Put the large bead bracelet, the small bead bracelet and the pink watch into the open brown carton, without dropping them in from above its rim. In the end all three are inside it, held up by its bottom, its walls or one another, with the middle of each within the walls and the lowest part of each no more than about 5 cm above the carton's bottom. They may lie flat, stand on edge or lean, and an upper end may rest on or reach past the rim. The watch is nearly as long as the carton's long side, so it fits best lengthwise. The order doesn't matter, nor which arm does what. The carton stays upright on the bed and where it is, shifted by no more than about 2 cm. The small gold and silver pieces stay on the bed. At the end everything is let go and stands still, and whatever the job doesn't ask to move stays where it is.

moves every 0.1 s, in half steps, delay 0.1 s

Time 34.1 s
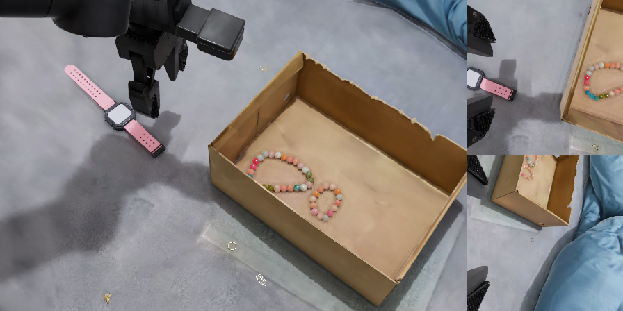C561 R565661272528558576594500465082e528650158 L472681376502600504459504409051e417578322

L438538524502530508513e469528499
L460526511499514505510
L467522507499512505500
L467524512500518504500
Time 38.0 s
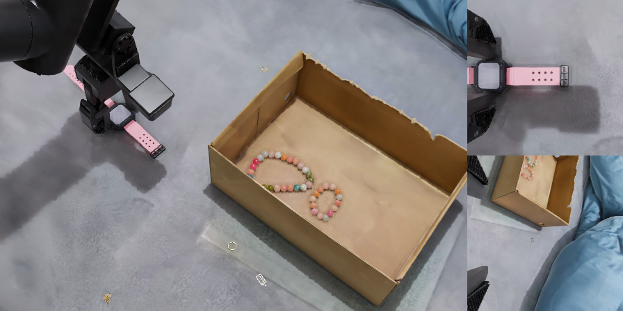C561 R565661272528558576594500465082e528650158 L450710384493600507431500428043e417596321

L502500499500500500487
L503480498500500500487
L503462498
L502438503
L500426504
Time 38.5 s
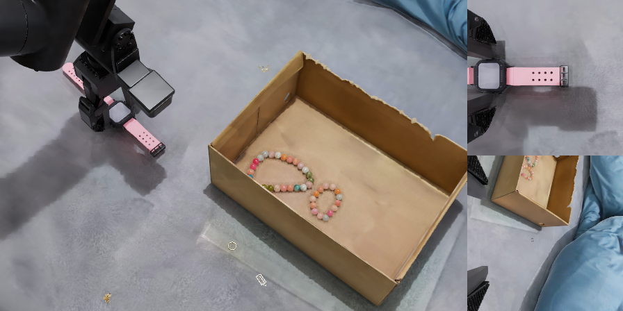C561 R565661272528558576594500465082e528650158 L450705384493600506431500428043e415592322

L501408506
L503396505e456454495
L504388507e455456493
L508388507
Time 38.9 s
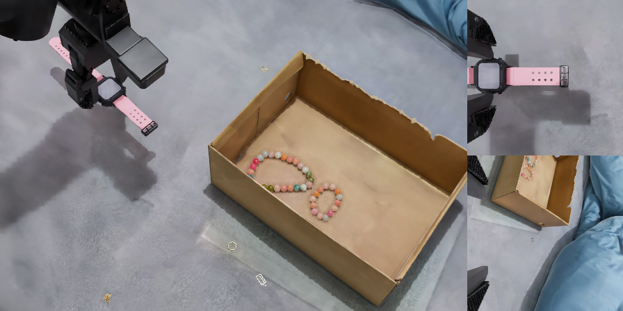C561 R565661272528558576594500465082e528650158 L449688384492599506431499428043e407583321

L508430507
L506474506
hold
hold
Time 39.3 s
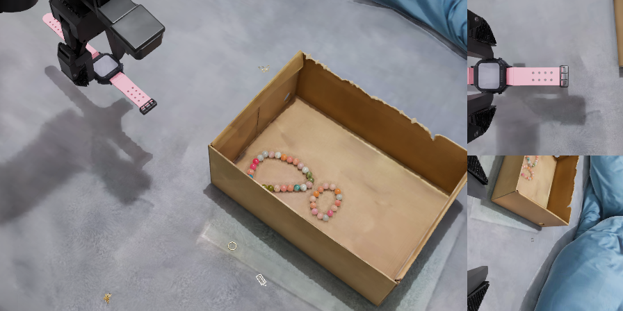C561 R565661272528558576594500465082e528650158 L450676384493600507431500428043e403578321

hold
L522496494501500497490
L546492488
L569490484504502495490
L577488482505502493490
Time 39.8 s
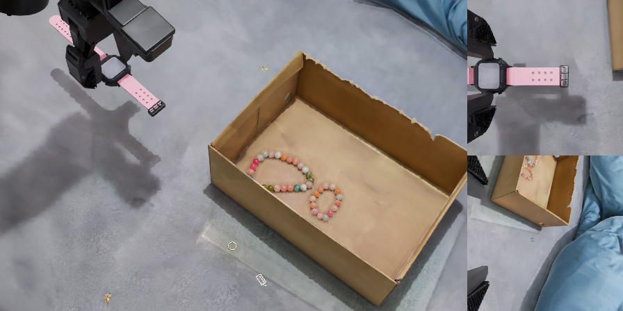C561 R565661272528558576594500465082e528650158 L455676383494600508431501428043e405578321

L574490481505502493490
L572488482505502493490
L573490479503502494490
L574490481504500495490
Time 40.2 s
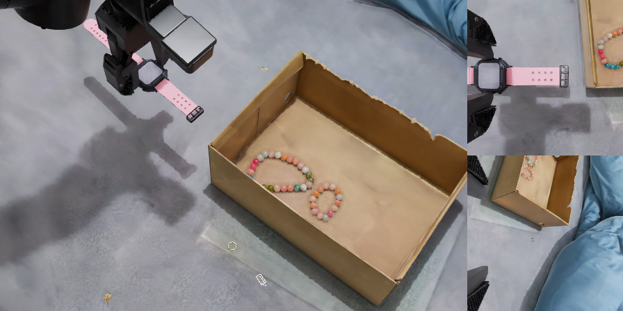C561 R565661272528558576594500465082e528650158 L469674379498599511431507428043e410577322

L575492478504502495490
L574492476503502494490e530512504
L570492478503500494490e529514502
L572494477503502494490
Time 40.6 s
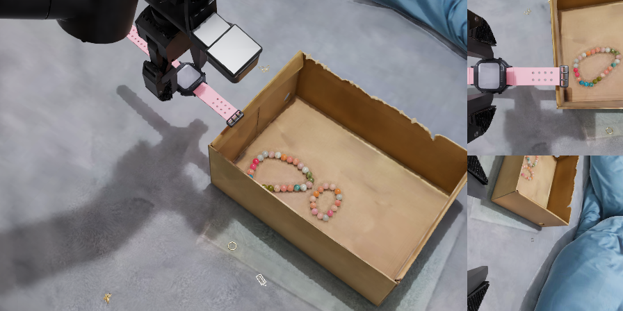C561 R565661272528558576594500465082e528650158 L483672376502599515431512428043e417577322

L574494476503502494490
L572494477503502494490
L573494479504502495490
L571494480504500495490
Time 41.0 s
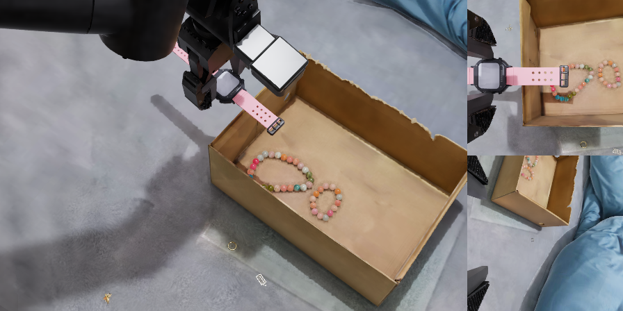C561 R565661272528558576594500465082e528650158 L498670372506598518431517429043e425578322

L572492477503500494490
L570492478503500494490
L571492480503502494490
L571494480503502494490
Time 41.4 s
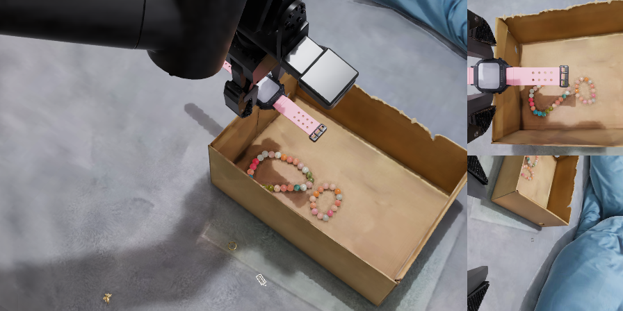C561 R565661272528558576594500465082e528650158 L512668368509597521432521430043e434579321

L570494478503500494490
L570494478503500494490
L570494478504500495490e548520487
L570494478504500495490e548522484
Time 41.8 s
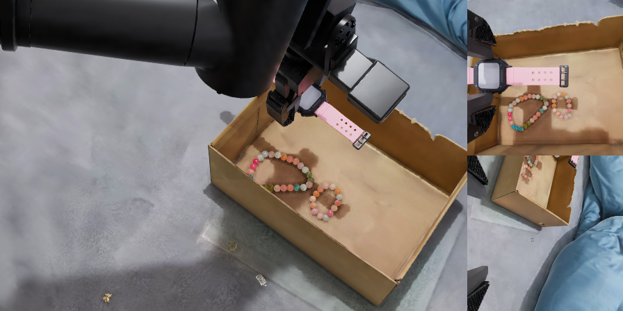C561 R565661272528558576594500465082e528650158 L526667364513596524433526431043e444580319

L573502475503502494490
L570506478505502493490
L567516480505500493490
L564526480505500493490
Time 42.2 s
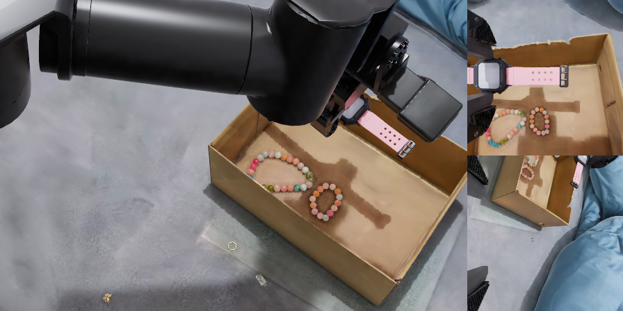C561 R565661272528558576594500465082e528650158 L540667361517595527434532432043e454584315

L552544482505500493490
L542556485505500493490
L524568489505500493490e512558484
L513572490505502493490e500560488
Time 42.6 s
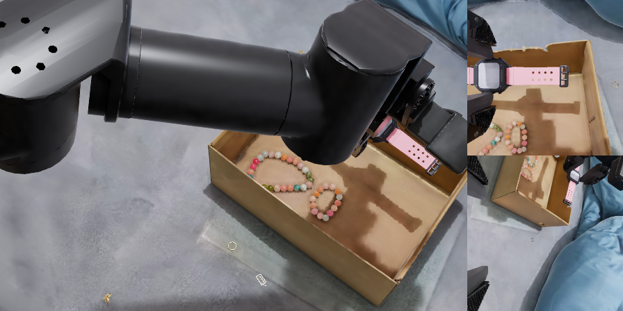C561 R565661272528558576594500465082e528650158 L550675358523592532435539434043e461592311

L502578492503500494490
L500576496501500495490
L501570495501500495490
L501558495501500495490
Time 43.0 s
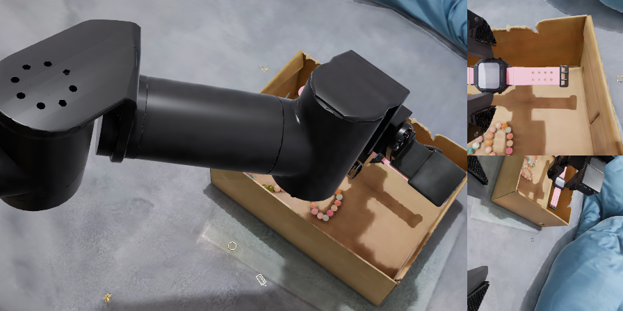C561 R565661272528558576594500465082e528650158 L551689358527590535437544436043e461602308

L501546493
L501526495501500497490
L502522496
L502522496
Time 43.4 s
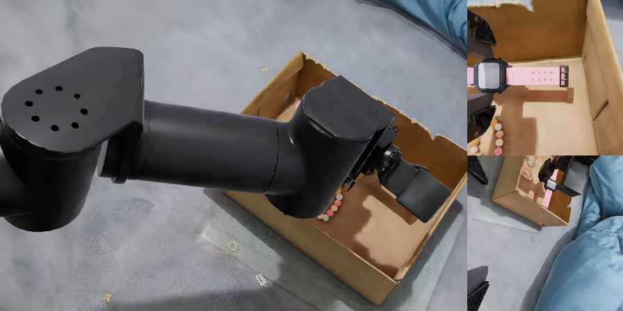C561 R565661272528558576594500465082e528650158 L551697358529589536438546436043e461607306

L502524496
L502520496e504524486
L502518496e502522487
L501520495
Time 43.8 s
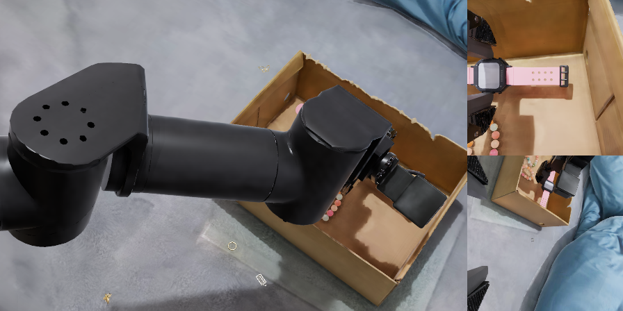C561 R565661272528558576594500465082e528650158 L551701358529588537438547437043e462610304

L502516496
L502514496
L504510495
L502504496502500499519
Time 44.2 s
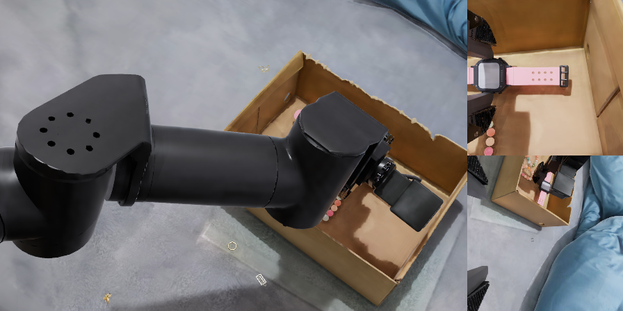C561 R565661272528558576594500465082e528650158 L550704358529589536438546436043e462612303

L503500498502500499519
L502502496500500500515
L501502497500500500507
L502502496
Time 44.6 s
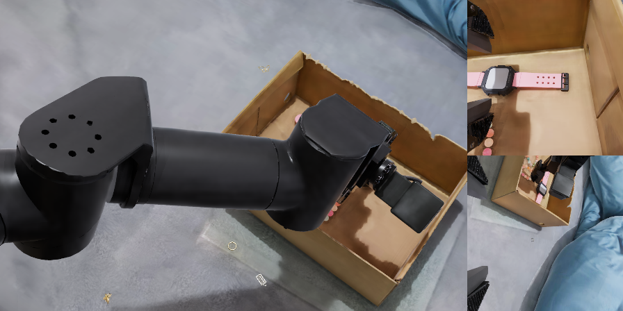C561 R565661272528558576594500465082e528650158 L551704358529588537439547437060e462612303

L501504497
hold
L501502497
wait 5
L501484497
L501464497
L494438494
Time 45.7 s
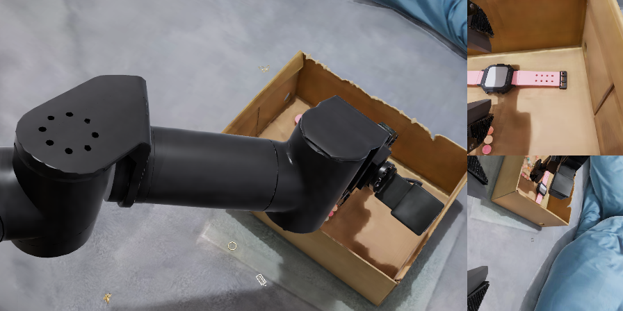C561 R565661272528558576594500465082e528650158 L551702357529588537438547437061e461611304

L489426488
L487414482
L485408478
L485402478499502498511
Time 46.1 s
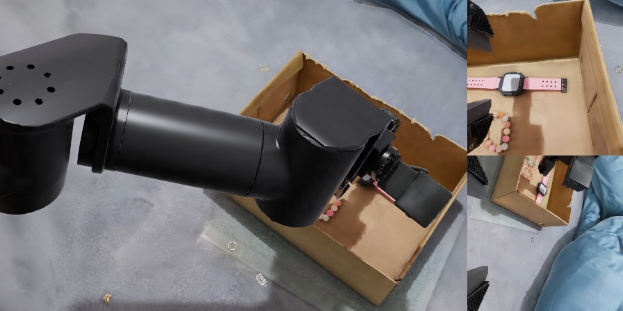C561 R565661272528558576594500465082e528650158 L548688353529588537438547437061e455604311

L486402480499500498511
L487400482501500497519e473458522
L488402479502500499515e476458518
L493440492502500499510
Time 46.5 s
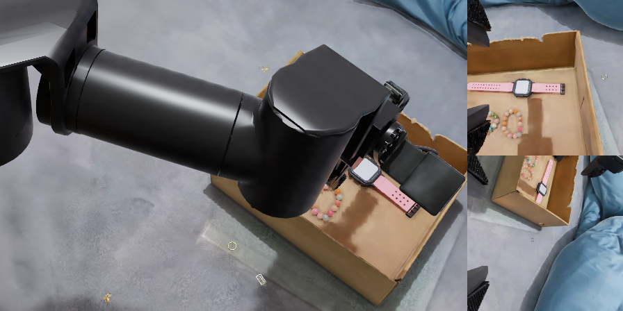C561 R565661272528558576594500465082e528650158 L544669349529589536438546436075e449596316

L503476501
hold
hold
hold
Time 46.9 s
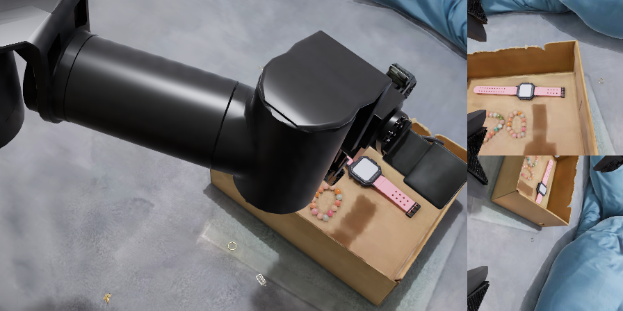C561 R565661272528558576594500465082e528650158 L544664348530588537439547437082e447593317

hold
hold
hold
hold
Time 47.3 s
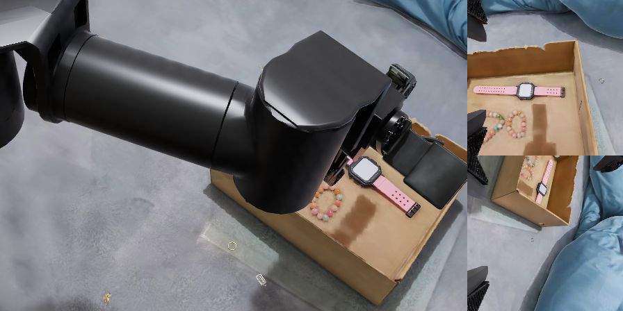C561 R565661272528558576594500465082e528650158 L544664348530588537438547437082e447593317

hold
hold
hold
hold
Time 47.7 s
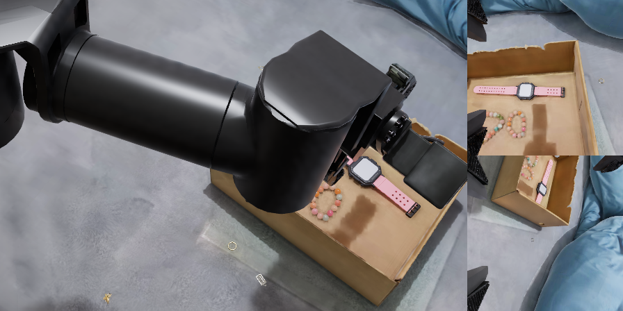C561 R565661272528558576594500465082e528650158 L544664348530588537438547437082e447593317

hold
hold
hold
hold
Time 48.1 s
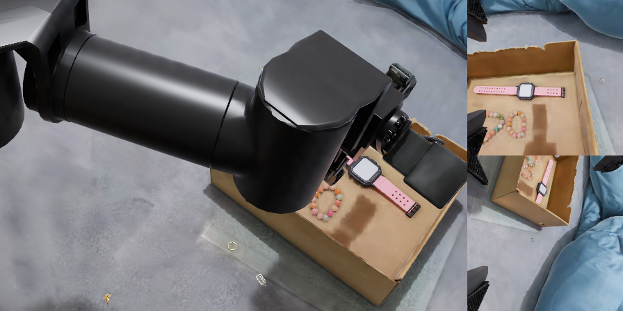C561 R565661272528558576594500465082e528650158 L544664348530588537438547437082e447593317

done
